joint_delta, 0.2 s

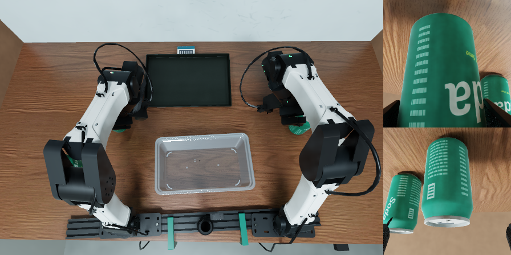R joints 7 117 98 -83 37 -72, 357 -311 144, -9 -61 -79, 99 -14 0, 100. L joints -8 107 84 -70 -33 69, 339 311 133, 0 54 -84, -96 -22 -15, 66. Camera 49 34 808, 35 1 -94, 0 -100 -2

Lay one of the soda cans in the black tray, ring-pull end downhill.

R500500500500500500501 L489496530562626350495
